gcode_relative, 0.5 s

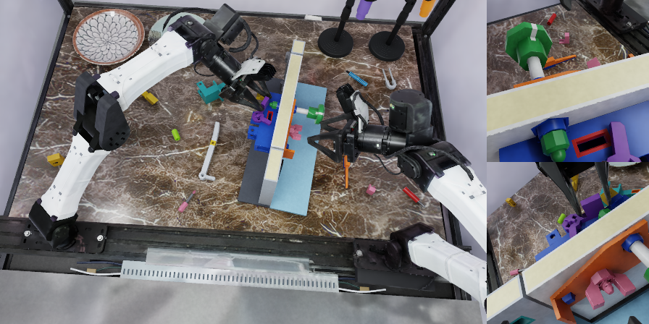R 220 -181 220, 29 86 -43, 77 -48 -43, 68. L 315 -57 180, -39 -77 -50, -89 45 0, 36. Camera -156 -26 926, 39 1 -92, 6 -100 2

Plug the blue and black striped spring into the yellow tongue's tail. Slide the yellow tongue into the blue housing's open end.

T1 G91 G1 X0.0 Y0.0 Z0.0 A0.0 B0.0 C0.0 S68.2
T2 G91 G1 X10.0 Y25.5 Z13.1 A0.8 B0.7 C-0.2 S36.1
